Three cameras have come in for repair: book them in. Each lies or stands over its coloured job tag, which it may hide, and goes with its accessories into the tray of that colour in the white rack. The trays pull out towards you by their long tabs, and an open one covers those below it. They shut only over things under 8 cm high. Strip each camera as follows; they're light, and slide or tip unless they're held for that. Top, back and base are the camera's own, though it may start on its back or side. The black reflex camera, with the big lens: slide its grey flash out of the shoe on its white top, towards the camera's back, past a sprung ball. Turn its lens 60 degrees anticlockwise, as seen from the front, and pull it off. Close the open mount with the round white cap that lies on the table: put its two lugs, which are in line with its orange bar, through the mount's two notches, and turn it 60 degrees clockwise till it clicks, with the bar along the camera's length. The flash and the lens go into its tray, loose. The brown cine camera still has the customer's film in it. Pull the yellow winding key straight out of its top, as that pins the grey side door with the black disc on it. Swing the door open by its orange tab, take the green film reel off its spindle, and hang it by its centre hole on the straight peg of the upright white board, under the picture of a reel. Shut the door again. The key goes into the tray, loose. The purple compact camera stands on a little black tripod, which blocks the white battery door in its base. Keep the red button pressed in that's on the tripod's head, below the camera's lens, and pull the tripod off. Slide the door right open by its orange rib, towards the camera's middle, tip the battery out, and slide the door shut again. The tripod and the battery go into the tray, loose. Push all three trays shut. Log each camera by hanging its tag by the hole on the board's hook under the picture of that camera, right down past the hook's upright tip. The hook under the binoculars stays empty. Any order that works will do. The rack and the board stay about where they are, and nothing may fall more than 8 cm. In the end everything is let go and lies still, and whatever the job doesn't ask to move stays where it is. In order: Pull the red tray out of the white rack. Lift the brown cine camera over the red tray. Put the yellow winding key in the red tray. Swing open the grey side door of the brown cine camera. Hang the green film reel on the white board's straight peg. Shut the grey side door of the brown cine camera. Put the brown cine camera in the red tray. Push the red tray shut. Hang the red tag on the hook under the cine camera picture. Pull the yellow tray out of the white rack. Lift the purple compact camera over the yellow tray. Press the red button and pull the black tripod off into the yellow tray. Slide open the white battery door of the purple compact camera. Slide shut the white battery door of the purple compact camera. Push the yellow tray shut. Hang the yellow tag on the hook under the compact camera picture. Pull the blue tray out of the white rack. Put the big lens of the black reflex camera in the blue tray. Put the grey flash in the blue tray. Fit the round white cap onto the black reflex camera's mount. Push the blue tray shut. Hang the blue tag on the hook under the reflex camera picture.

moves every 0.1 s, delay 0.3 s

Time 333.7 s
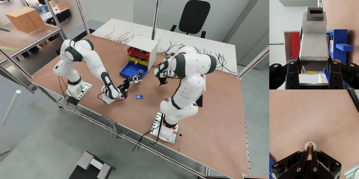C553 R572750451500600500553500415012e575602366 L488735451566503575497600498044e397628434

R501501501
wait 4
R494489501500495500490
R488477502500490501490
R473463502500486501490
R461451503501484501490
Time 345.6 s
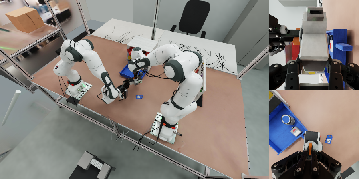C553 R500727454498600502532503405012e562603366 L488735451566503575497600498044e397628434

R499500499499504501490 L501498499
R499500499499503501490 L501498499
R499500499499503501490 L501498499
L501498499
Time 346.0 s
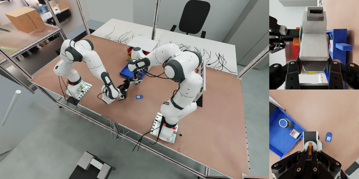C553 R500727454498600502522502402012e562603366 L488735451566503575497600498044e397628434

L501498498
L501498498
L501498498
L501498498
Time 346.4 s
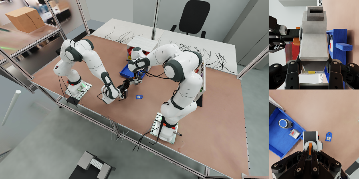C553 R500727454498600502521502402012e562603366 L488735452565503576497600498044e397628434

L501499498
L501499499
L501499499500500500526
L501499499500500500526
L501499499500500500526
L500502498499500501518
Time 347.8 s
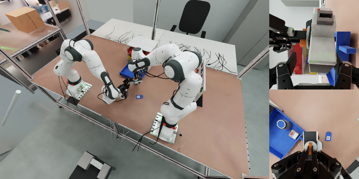C553 R500728453497600501518502402012e562603366 L489733450566502575499600498069e396627434

R500497501 L489503494
R500498500 L480501481
L480499479
L473497471
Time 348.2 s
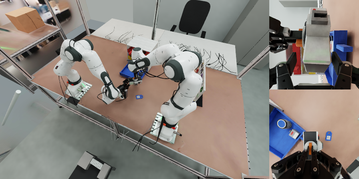C553 R499727454497600501518502402012e562603366 L488735450566503575497600498069e396627434

L467493469501497498500
L471492476501497498500
R499508509 L470491485497496502500
R496517519 L469490496492495506500
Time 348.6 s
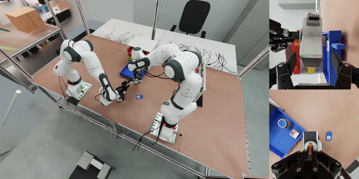C553 R499727454497600502519502402012e562603366 L484736444567505574495600498069e395627432

R493517533499501499490 L469484515490495508500
R490516545 L470479529489495510500
R489513553 L470475541489495510500
R490508555500500497490 L470475548490495509500
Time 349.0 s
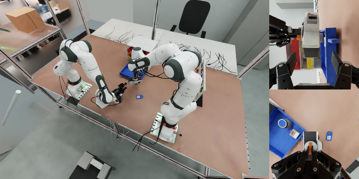C553 R499728455496600501519502402012e561604368 L476736438566509574492600495069e392624431

R491504554500499496490 L471476548491496508500
R491502552500499496490 L472478547492496507500
R494502538501499496490 L479483532495497505500
R494502538501499496490 L482484532495497504500
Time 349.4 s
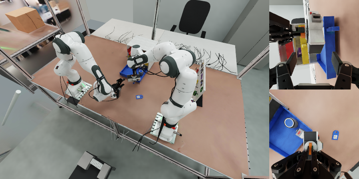C553 R495730468495600500517501402012e559609379 L470731448563523574482597485069e381613438

R494502540501499495490 L484484534495497504500
R494500545501500495490 L484484540494497505500
R495501537501500496490 L488485532496498503500
R495504540501500496490 L490481534496499502500
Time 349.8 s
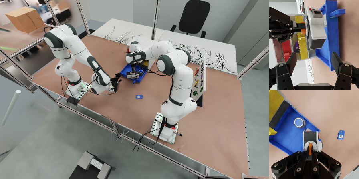C553 R493729479495600500517501401012e557614387 L464727459560532574476595479069e368605444

R495507543501500496490 L491480535496500502500
R494507548501500495490 L490479540495500503500
R496508539501499496490 L493482532497500502500
R496514535501500496490 L493480534497499501500
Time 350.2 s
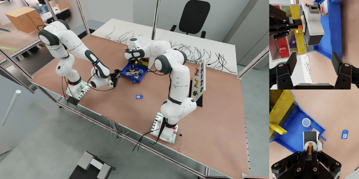C553 R490728490496600499517500401012e554621394 L460725471556540573471592472069e358602447

R498520530501500495490 L493479535497500502500
R499524529501500495490 L493479540496500503500
R500519523501500495490 L495482533497500501500
R502523517501500496490 L494480535497499501500
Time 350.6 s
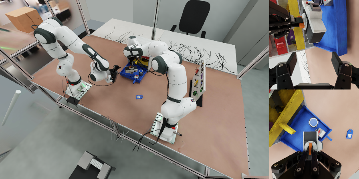C553 R488729499496600499516500401012e551628401 L456722481553545572467589468069e349600450

R504526512501500496490 L494480536497500502500
R505529508501500496490 L493479542496500503500
R505524508502499496490 L495481534497499502500
R504524508503499496490 L494480537497499502500
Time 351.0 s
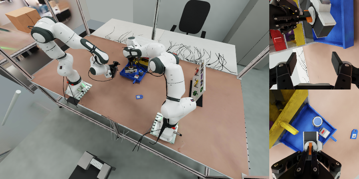C553 R487734503496600498516499401012e549633405 L454720490551550570464586464069e342599451

R503523509504499496490 L495480535497499502500
R503522509504500496490 L495481536496499503500
R503523508503500497490 L496481536497499502500
R503522507503500497490 L501482527
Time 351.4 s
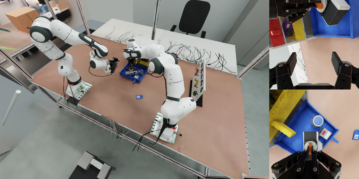C553 R487740503497600497516497401012e549636406 L451717500548557567460582460069e337599452

R503523507503500497490 L503483523498499501500
R503524507503500497490 L504485519498499501500
R502524507503500497490 L503486519497498501500
R502524506503500497490 L502487520497497501500
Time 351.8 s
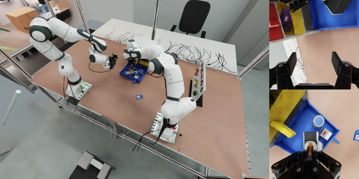C553 R487741503497600497516498401012e548636406 L448714509546561565456579456069e333599453

R501524506503500497490 L502487519498497501500
R501524506503500497490 L503487518498497501500
R501524506503500497490 L503487517498497501500
R500524506503499497490 L503487517498497500500
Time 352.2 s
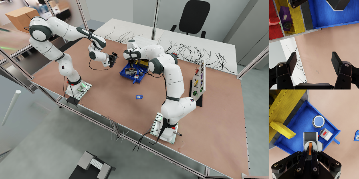C553 R488742504498600497516498401012e548637407 L447713512544564562453576455069e332599453

R500524505503499497490 L503488515498497500500
R500521504502500498490 L504489513499497499500
R499516501 L504490510500497499500
R502511501 L505490509500497499500
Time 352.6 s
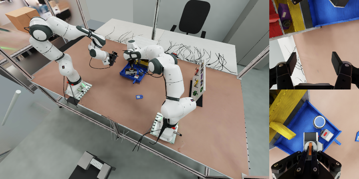C553 R488743504498600498517499401012e548637407 L446712515543566561452574453069e332599453

R505507502 L505490509500497499500
R507505503 L505490509500497499500
R506504502 L504491508500497499500
R505502502 L502494506
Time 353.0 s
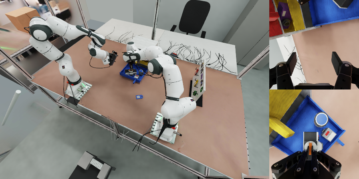C553 R486747504499600500518500402012e547639408 L446712515542567561452574452069e332599453

R504500501 L501498503
R503499500
hold
R499499499
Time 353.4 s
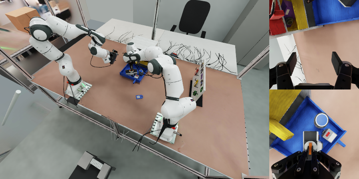C553 R488748505500600500517500401012e547640408 L447709517542567561454574451069e332599453

R498499498
R498499498
R498499498
R498499498
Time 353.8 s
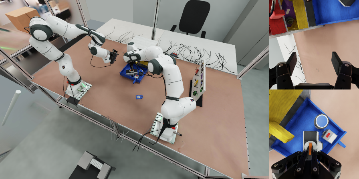C553 R488748505500600500516500401012e547640408 L447709518542567562454574451069e332599453

R498499498
R498499498
R498499498
R498499498500500500518
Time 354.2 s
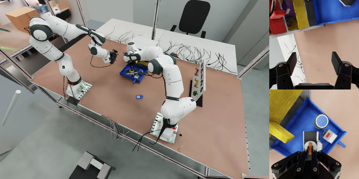C553 R488748505500600500516500401012e547640408 L447709518541567562454574451069e332599453

R498499498500500500518
R499499499500500500518
R499499499500500500510
hold
hold
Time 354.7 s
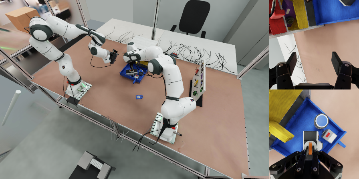C553 R488748505500600500517500401025e547640408 L447709518541567562454574451069e332599453

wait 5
R501489500 L500501499503503503494
R501479500 L501503498505507506494
R501469500 L502507492508512511486
R501462499 L504511488510515514491
R500459498 L506517481512516516484
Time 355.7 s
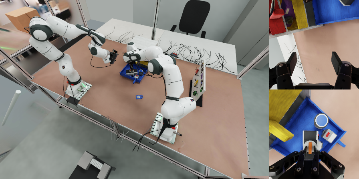C553 R488748505500600500517500401030e547639408 L447710517541567562453574452066e332599453

R500459497 L509521476513517517491
R499460497 L512527470513518517483
R499461497 L514530467512518517491
R498472497 L511522477509514513492
